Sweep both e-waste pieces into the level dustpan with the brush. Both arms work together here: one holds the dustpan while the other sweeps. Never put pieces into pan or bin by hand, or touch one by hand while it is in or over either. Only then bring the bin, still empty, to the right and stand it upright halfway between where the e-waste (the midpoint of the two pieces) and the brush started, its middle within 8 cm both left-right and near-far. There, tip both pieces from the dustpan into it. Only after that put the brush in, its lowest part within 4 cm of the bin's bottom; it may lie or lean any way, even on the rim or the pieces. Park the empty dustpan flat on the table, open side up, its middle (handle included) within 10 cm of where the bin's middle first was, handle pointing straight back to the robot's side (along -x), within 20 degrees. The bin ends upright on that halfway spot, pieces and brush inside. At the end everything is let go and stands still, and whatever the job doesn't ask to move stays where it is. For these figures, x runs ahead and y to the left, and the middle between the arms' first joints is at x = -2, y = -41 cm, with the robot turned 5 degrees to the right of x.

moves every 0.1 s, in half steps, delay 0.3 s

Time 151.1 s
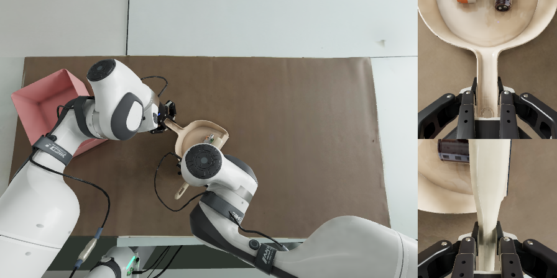C583 R485669234485598484580503440021e593569183 L464673284524596484441501420029e415573186

R619466434512494482490
R608498448515494476490
R604518459518496471490
R596526466518496471490
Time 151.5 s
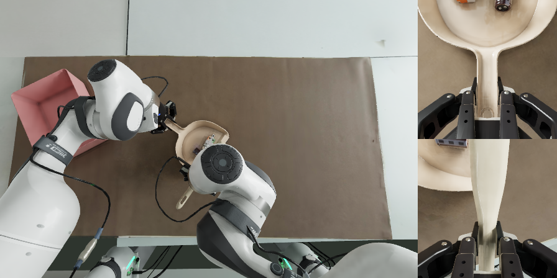C583 R489656228479595479580505441021e595562173 L464673284524596484440501420029e416573186

R580516475517496477490
R568504487516498481490
R549500489513498486490
R538502491508496489490
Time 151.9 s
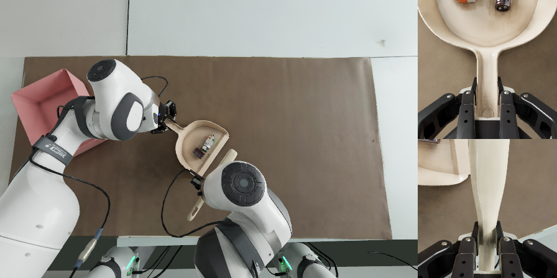C583 R499655221483596480581502442021e585555148 L464673284524596484440501420029e415572186

R533504490504496491490
R528506491502496492490
R527506489502496492490
R525506489502496492490
